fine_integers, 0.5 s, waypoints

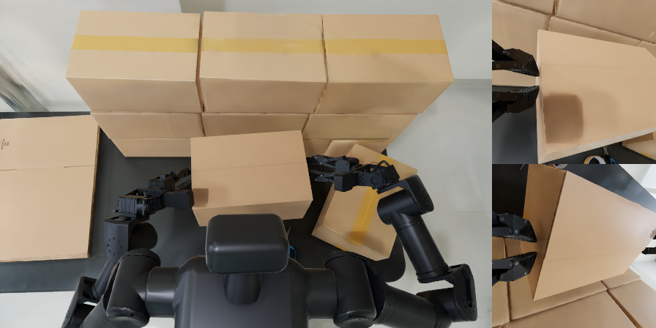R 387 -214 369, 35 68 -64, 85 7 53, 18. L 347 166 370, 54 -42 -73, -82 -8 -57, 18. Camera -10 5 1444, 35 -2 -94, 0 -100 2
38710,-21395,36920,-16233,-21860,-12540,1800,34702,16609,36968,-19331,20463,-11063,1801

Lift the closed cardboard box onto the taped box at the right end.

37916,-22998,37720,-16303,-21843,-12683,1836,35314,13611,37568,-18998,20916,-11483,1818
